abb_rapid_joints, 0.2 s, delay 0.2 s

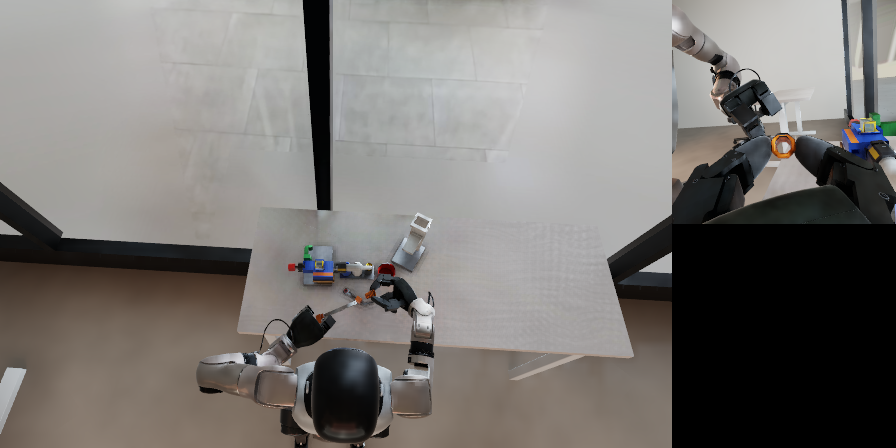R joints -14 -12 -9 8 5 23 45, 284 -71 156, -20 97 15, 97 22 -12, 18, tips -11 70 127, -11 96 125, -47 42 59. L joints -17 64 -79 -29 67 35 36, 207 73 108, 52 -23 -82, 32 -84 44, 15, tips 5 73 123, 6 94 129, 45 42 56. Camera -99 14 1254, 48 3 -88, 6 -100 1
T_ROB_R: MoveAbsJ [-13.6,-12.4,-9.0,8.2,5.2,23.0,44.5], vmax, fine, tool0;
T_ROB_R: g_MoveTo 17.6;
T_ROB_R: Set_thumb [-10.9,70.2,126.9];
T_ROB_R: Set_index [-11.1,96.3,124.6];
T_ROB_R: Set_middle [-47.4,41.9,59.0];
T_ROB_L: MoveAbsJ [-17.5,64.2,-79.4,-29.1,67.3,35.4,36.1], vmax, fine, tool0;
T_ROB_L: g_MoveTo 15.1;
T_ROB_L: Set_thumb [4.9,72.5,122.7];
T_ROB_L: Set_index [6.2,94.4,128.7];
T_ROB_L: Set_middle [45.1,41.8,55.6];

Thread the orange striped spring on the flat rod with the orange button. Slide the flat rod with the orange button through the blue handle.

T_ROB_R: MoveAbsJ [-13.0,-10.1,-8.4,9.8,7.2,20.7,46.7], vmax, fine, tool0;
T_ROB_R: g_MoveTo 0.0;
T_ROB_R: Set_index [-11.2,96.6,124.7];
T_ROB_L: MoveAbsJ [-17.5,64.2,-79.4,-29.0,67.3,35.4,36.1], vmax, fine, tool0;
T_ROB_L: g_MoveTo 0.0;
T_ROB_L: Set_index [6.3,94.7,128.8];
T_ROB_L: Set_middle [45.1,41.8,55.5];
